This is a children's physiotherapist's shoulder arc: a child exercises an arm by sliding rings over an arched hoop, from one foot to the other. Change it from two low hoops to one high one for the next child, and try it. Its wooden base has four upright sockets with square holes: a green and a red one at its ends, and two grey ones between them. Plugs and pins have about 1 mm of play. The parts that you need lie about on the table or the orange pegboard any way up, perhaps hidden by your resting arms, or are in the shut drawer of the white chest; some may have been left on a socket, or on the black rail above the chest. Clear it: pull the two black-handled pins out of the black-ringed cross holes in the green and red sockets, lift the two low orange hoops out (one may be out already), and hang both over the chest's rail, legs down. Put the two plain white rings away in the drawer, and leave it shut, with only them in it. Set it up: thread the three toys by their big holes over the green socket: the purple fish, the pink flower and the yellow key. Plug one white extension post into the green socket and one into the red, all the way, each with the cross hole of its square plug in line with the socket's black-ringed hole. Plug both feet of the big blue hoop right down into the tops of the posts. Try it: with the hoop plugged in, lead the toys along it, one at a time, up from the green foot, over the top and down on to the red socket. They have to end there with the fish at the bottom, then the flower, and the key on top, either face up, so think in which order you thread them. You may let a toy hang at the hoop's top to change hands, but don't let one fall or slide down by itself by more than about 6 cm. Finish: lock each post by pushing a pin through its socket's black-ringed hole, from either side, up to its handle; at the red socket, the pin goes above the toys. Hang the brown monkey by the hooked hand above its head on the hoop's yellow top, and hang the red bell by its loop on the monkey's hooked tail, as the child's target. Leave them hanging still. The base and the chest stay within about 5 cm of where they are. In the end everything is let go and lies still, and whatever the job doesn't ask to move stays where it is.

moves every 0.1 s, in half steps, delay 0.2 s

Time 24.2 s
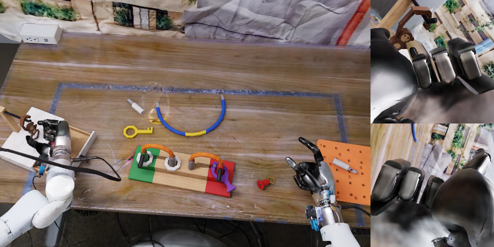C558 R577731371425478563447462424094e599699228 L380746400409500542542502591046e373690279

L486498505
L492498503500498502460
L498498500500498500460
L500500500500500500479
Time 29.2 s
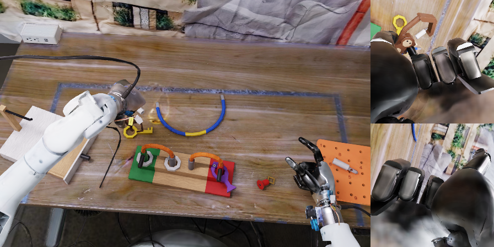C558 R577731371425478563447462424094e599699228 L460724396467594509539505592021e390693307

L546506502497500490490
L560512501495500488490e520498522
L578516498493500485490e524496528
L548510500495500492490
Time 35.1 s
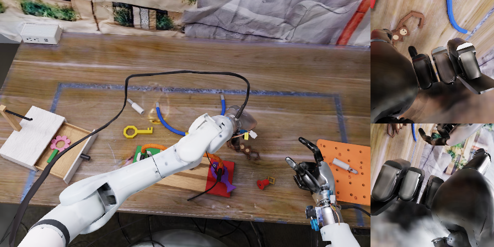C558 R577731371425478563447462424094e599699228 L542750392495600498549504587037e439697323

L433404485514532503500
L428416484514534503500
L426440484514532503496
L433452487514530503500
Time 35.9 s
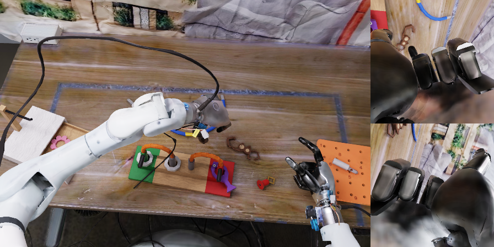C558 R577731371425478563447462424094e599699228 L517726384494599515581496559036e407687325

L443474489510524503500
L437480485512530505500
L445486490510522505500
L445492490510522503500
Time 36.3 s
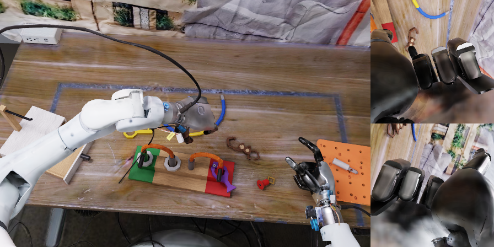C558 R577731371425478563447462424094e599699228 L505722380495597524591495542036e396681323

L438498483510528503500
L443500489508522505500
L443502491510522503500
L437504485512528503500
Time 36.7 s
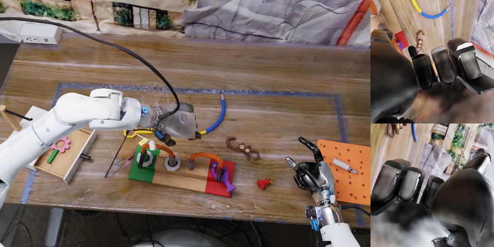C558 R577731371425478563447462424094e599699228 L495722377497595530596495526036e388676319

L441506489508520505500
L449516488506520504500
L447530484508524503500
L443534485506522505500
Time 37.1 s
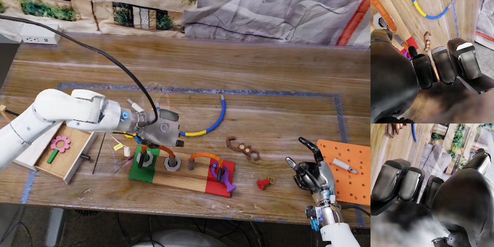C558 R577731371425478563447462424094e599699228 L485723374501593538600495509036e382673315

L451538484506520504500
L457540487506518502500
L461542483504516502500
L471532484502514502500
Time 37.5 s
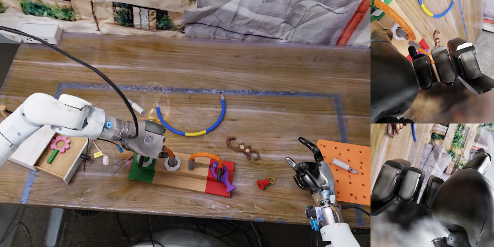C558 R577731371425478563447462424094e599699228 L474731372504590543600498493036e379672311

L481520489500508502500e489486491
L485514493502506500500e489484493
L484516495504508502500
L485516493502508502500
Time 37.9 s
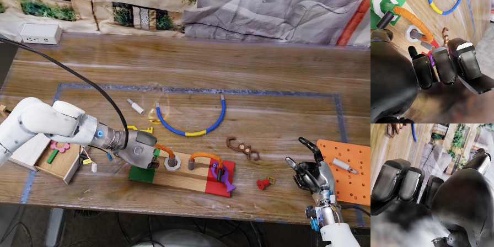C558 R577731371425478563447462424094e599699228 L470736370507590544599499486036e377672308

L489514493
L490512495500504500500
L490512495
L490512495500504500500
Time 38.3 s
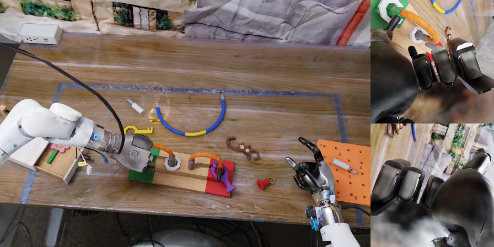C558 R577731371425478563447462424094e599699228 L467739369508589545598500482036e376671306

L490512495502506502500
L494506496
hold
hold
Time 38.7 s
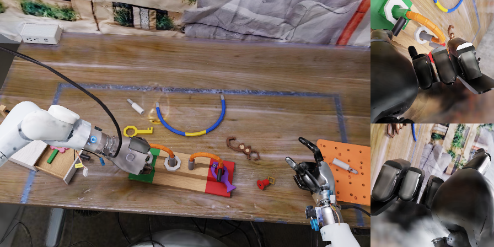C558 R577731371425478563447462424094e599699228 L465741368509589546598501479036e375671306

hold
L501514508
L503528516
L505532516
L503528512500500498500
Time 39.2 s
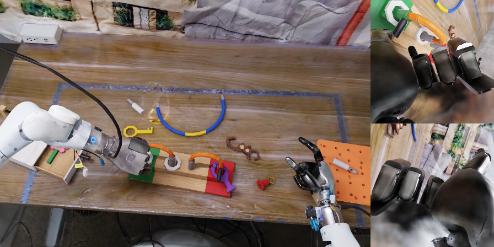C558 R577731371425478563447462424094e599699228 L465743370509588546598502479036e376672306

L503522510
L501518508
L503514508
L501514508
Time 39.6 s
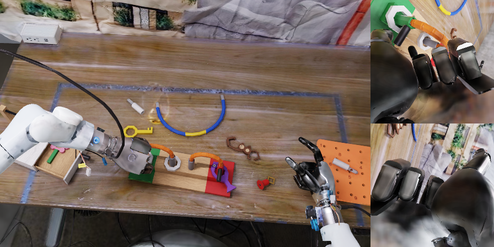C558 R577731371425478563447462424094e599699228 L466748372509588546598501478036e377674307

L503512508
L503512508
L502510506
L502504504500500500465
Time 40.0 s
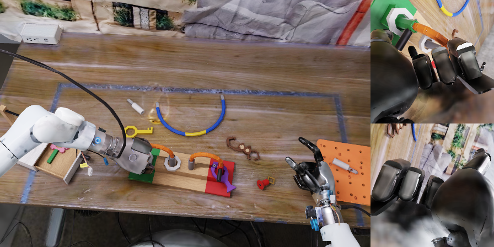C558 R577731371425478563447462424094e599699228 L466750373509588546598501478036e378675308

L500500502500500500465
L500500502500500500493
L500500502500500500493
L500498502500500500493
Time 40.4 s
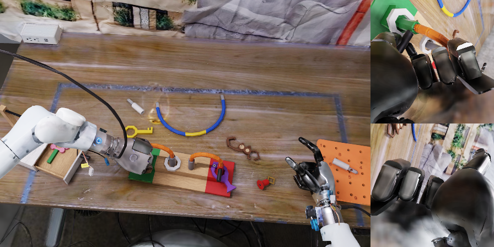C558 R577731371425478563447462424094e599699228 L466751373509588546598501478011e378676308

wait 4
L500500496
L497500490
L496500480
L494500476
L496500478
L497500486
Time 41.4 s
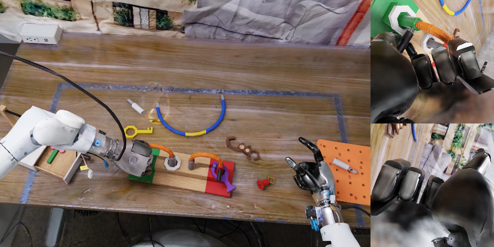C558 R577731371425478563447462424094e599699228 L466751371509588546598501478011e377675306

L499500486
L497500486
L497500484
L497502484
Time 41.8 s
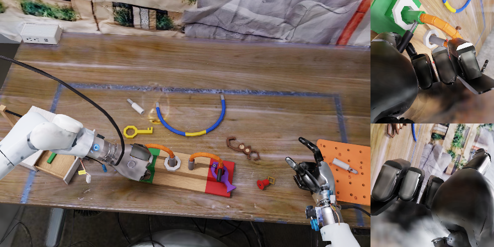C558 R577731371425478563447462424094e599699228 L465751368510588546598501478011e376674304

L499502488
L500500494
hold
hold
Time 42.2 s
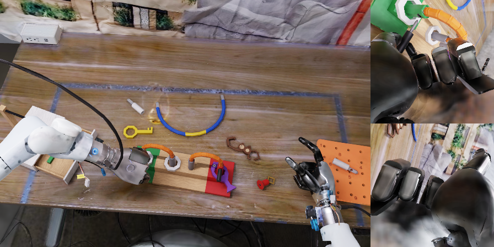C558 R577731371425478563447462424094e599699228 L465751366509588546598501478011e374673302

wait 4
L497482492500494500493
L493464489500488500493
L480438504504480500493
L471422518504474500493
L457440538506474502493
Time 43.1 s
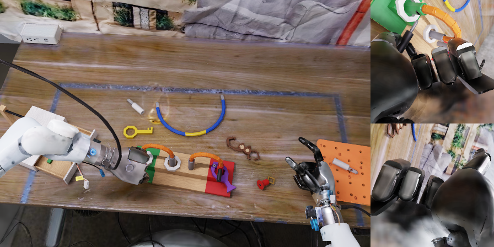C558 R577731371425478563447462424094e599699228 L463745364506589546599500487011e372670300

L450464548506480502493
L448478548502482502493e495498486
L446492551500484500493e502512494
L444504553502486500493
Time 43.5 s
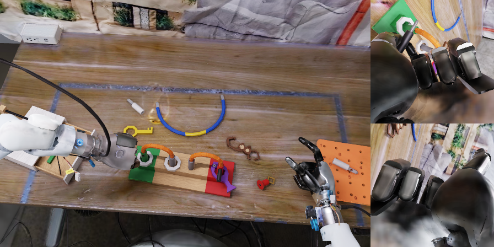C558 R577731371425478563447462424094e599699228 L455735372498587549600501502011e368664296

L442512553502488500493
L455534542500492500493
L465554533
L478556520498496498493e512542501
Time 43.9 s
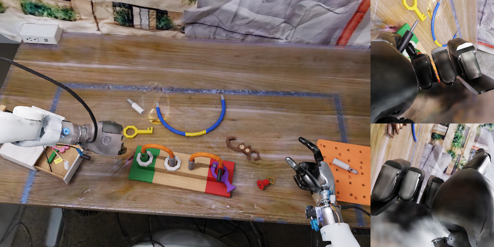C558 R577731371425478563447462424094e599699228 L444738382494587550599501510011e369667295

L487564509e514546497
L496568502
L498574500
L500554498
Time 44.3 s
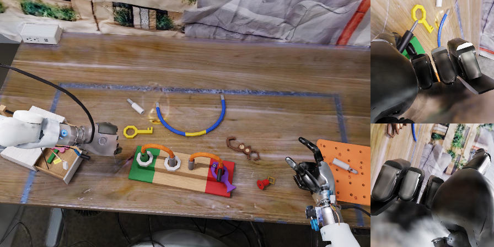C558 R577731371425478563447462424094e599699228 L441750385494587549599501511011e371673296

L500550496
L500548500
L500550496
L500540496
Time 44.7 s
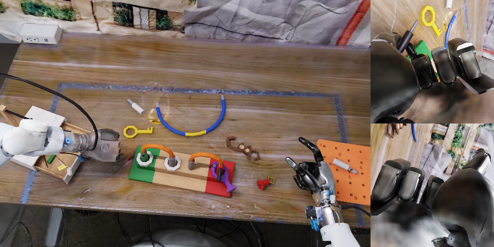C558 R577731371425478563447462424094e599699228 L440760386494587549599501512011e373678296

L500532498e510524497
L500522498e510520497
L502516498
L498514500
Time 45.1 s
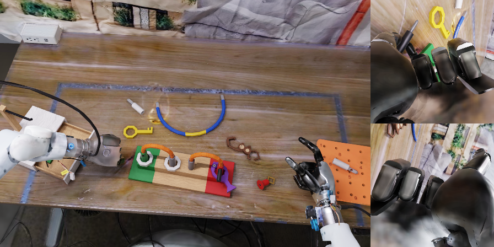C558 R577731371425478563447462424094e599699228 L440767385494587549599500511011e374681296

L500518500
L500520498
L502518498
L500516498
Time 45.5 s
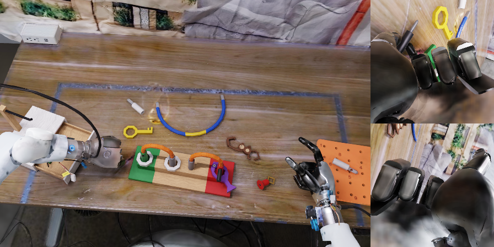C558 R577731371425478563447462424094e599699228 L440769385494587549599500512011e375683296

L502510498
L500506498
hold
hold
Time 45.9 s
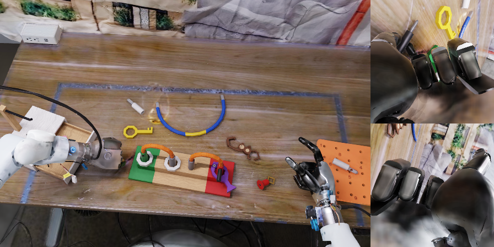C558 R577731371425478563447462424094e599699229 L440771385494587549599500512011e376684296

R494500498503496492500 L500502498500500500522
R490500497509492485500 L500502498500500500522
R484502495512486477491 L491484489500500500514
R480504496514484473491 L482464477
R480502498516484471490 L476454476
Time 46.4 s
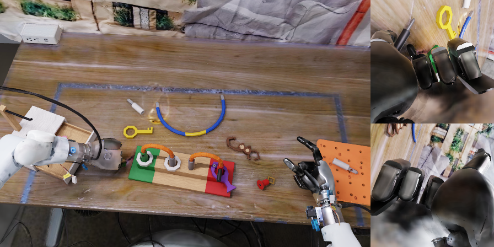C558 R575731370420483557449471419090e599700230 L440770384494587548599500512026e375682294

R480502498516484469495 L476454474
R480502498516482469492 L487472485
R480500498516482471495 L494492496
R480500498518482470492 Le506516496
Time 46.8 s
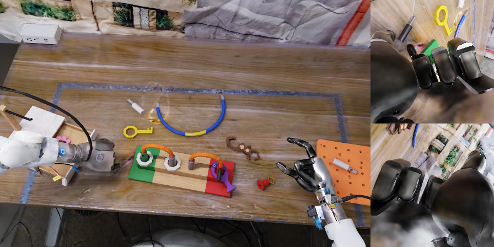C558 R570731369411496545456492411077e600701235 L435762380494587549599500512026e371677291

R478500498518482470495 Le505520494
R480498498516484471493
R480496498516484469500
R480496498518482468494
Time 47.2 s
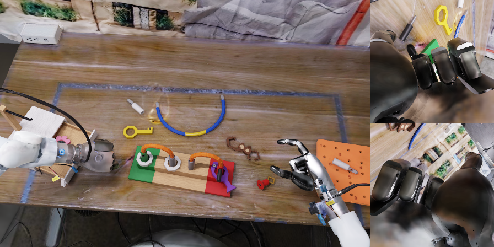C558 R565732367406511533468511406066e601701241 L436762380494587549599500512026e371678290

R482492501518484470500
R482492501518484470493
R480492500518482470495 Le506516496
R482490501518484470494 Le506518496
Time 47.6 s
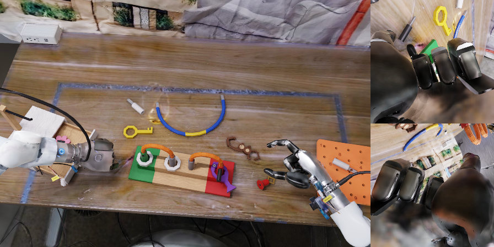C558 R559732366407529523484527405056e603700246 L436762380494587549599500512026e371679290

R482488501518484470500
R480488498518482470493 L500496502
R478486500520482470495
R478486500520482468494
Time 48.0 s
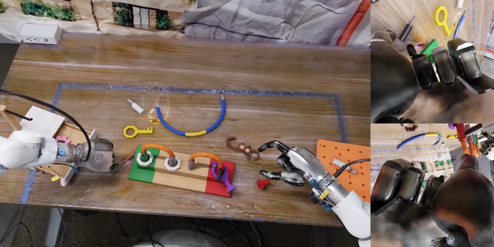C558 R555732364413546516504538408046e605698250 L436762380494587549599500512026e372680289

R478486500520482470500
R476486500520482470500 Le506514498
R476488500518482470500 Le506516496
R474486498518482470500
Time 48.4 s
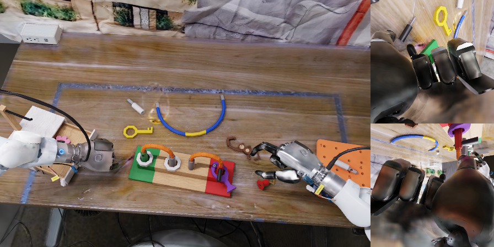C558 R550732363423563512525546415040e607696253 L435763380493587549599501512026e372681289

R474488498520482470500
R474490498520482470500
R474488498518482470500
R474488496518482470500
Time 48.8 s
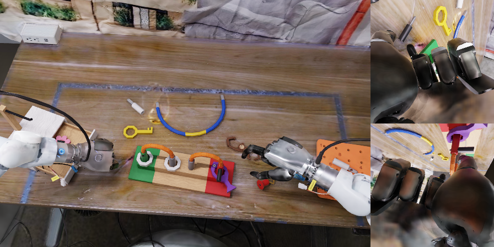C558 R545732362437577511545548425040e608694256 L436762380494587549599500512026e372682288

R474490496518482468500
R474492496518480468495
R472490498520480470495
R470494496518480470500
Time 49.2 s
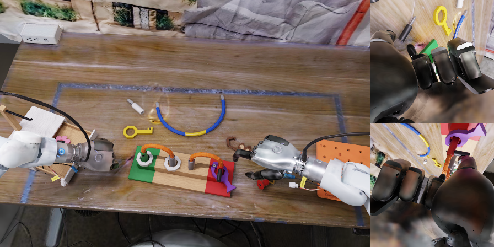C558 R541732361454588514564543437037e609692259 L436762380494587549599500512026e372682288

R467496493518480470500 Le506512498
R469500492518480468500 Le506512498
R469504492518480468500
R469510494518480470500
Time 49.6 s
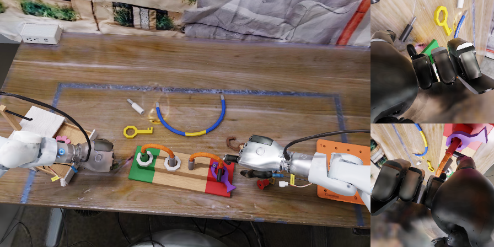C558 R536732360472594520580534451034e610690262 L436763379494587549599500512026e373683288

R467514493518480470500
R465518491516480471500
R465516491516482473500
R475508494511488483500
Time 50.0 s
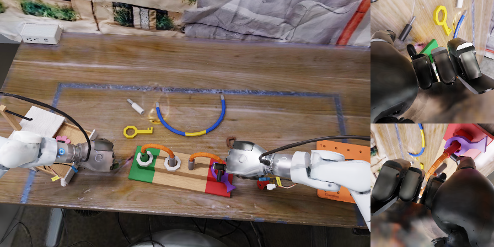C558 R531736359490595529592520465034e610690266 L436762380494587549599500512026e373684288

R477506494507490487500
R484508497509490483500
R482508495509488485500
R482506495507490487500
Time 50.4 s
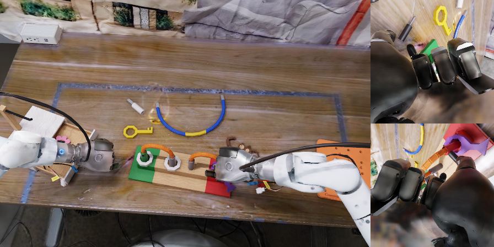C558 R528738359501594535596509473034e609690270 L436762380494587549599500512026e373684288

R484508497507492487500
R484508495507490487500
R484508495505490490500
R488502497504494494500
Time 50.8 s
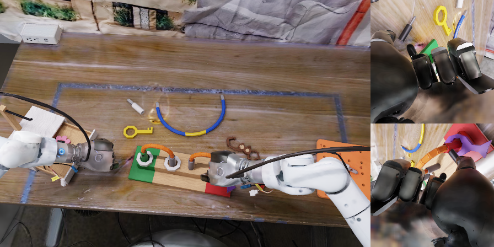C558 R525740358507592539598501479034e608691273 L436762380494587549599500512026e373684288

R494500498
hold
hold
hold
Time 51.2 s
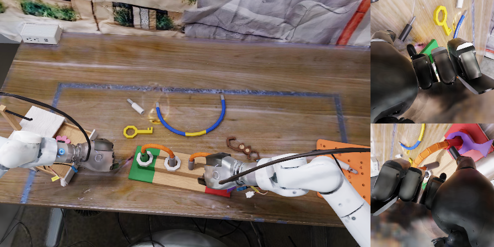C558 R524740358509591541598499482034e607692274 L436762380494587549599500512026e373684288

hold
R500512506
R503526512
R505534512500500500500
R505532508
R502526504
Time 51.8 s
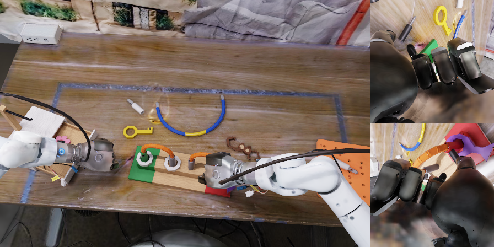C558 R525744360509590542598499482034e606693274 L436762380494587549599500512026e373684288

R500520506
R500516504500500502500e504494500
R500514504e506492500
R504516506
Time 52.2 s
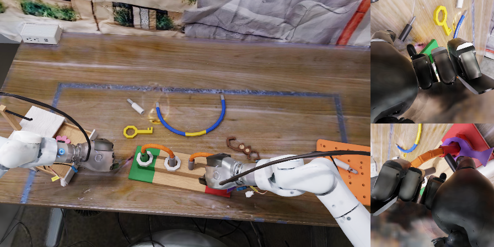C558 R525748361508590542598500483034e606694274 L436762380494587549599500512026e373684288

R502516506
R502512506
R500506504500500500467
R500502502500500500467
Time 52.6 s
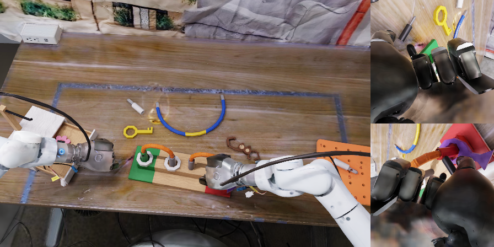C558 R526750362508590542598499483034e606693274 L436762380494587549599500512026e373684288

R500500502500500500493
R500500502500500500493
R500500502500500500493
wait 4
R502500494
R501498488
R498500478
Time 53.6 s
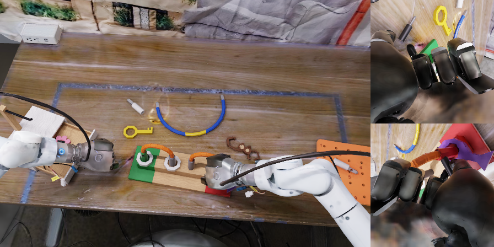C558 R526751362508590542599499483010e606693274 L436762380494587549599500512026e373684288

R498500476
R496500476
R499500484
R499500486
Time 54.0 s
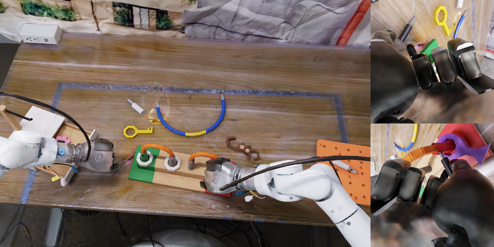C558 R525751358508590542599500483010e607693271 L436762380494587549599500512026e373684288

R499500484
R499500482
R499498482
R499498486
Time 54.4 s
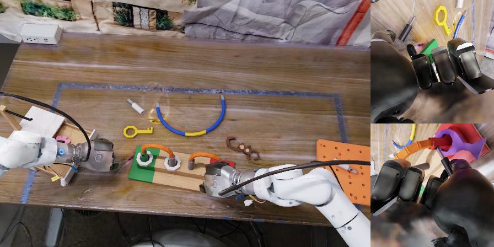C558 R524751356508590542599499483010e607693269 L436762380494587549599500512026e373684288

R499498492
hold
hold
hold
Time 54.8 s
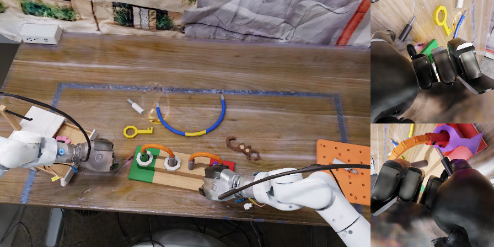C558 R524751354508590542599499483010e608692268 L436762380494587549599500512026e373684288

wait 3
R508488499500504500493
R514478497502506500493
R533454511504514500493
R548438522506520500493
R564452541508520497493
R568476543506518498493
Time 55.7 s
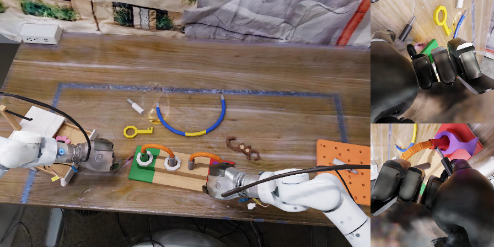C558 R529743355511590543597500474010e610689265 L436762380494587549599500512026e373684288

R553492530502514498493
R548510528502514498493
R553526532504512500493
R559536535502514500493
